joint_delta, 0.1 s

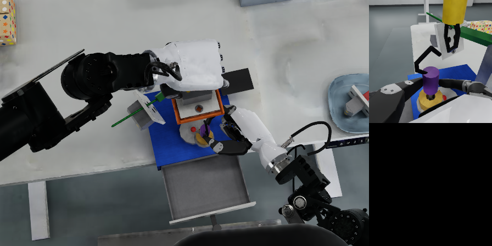R joints 22 -17 29 83 -79 -24 -3, 388 -21 134, 8 96 -25, 100 -9 0, 19, tips -15 124 191, -16 171 200, -26 128 150, -48 134 144, -69 139 137. L joints -99 25 3 -79 106 -14 -26, 414 -1 303, -19 -5 -98, 19 -98 2, 51, tips 57 120 194, 59 192 202, 60 136 146, 80 139 136, 101 145 128. Camera 95 35 1181, 29 -1 -96, -5 -100 0

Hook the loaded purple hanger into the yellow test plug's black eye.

R505507499500497497492481t500500500i500500500 L501497506501502495496483t500500500i500500500
